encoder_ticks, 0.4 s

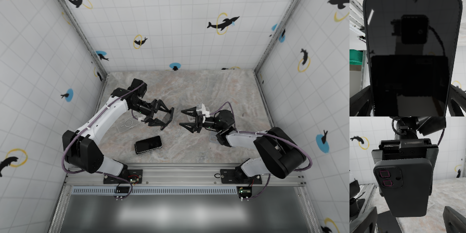R joints 33 84 24 68 -49 11, 228 -10 225, 15 98 9, 99 -14 -6, 67. L joints -22 87 74 -61 54 -111, 234 67 217, -14 -81 -57, 99 -15 -2, 74. Camera -120 2 852, 49 3 -87, 0 -100 -4
2427,3001,2321,2826,1490,2178,67,1797,3033,2888,1356,2660,786,74

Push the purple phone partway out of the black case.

2445,3002,2343,2861,1548,2165,67,1797,3031,2888,1354,2659,789,34
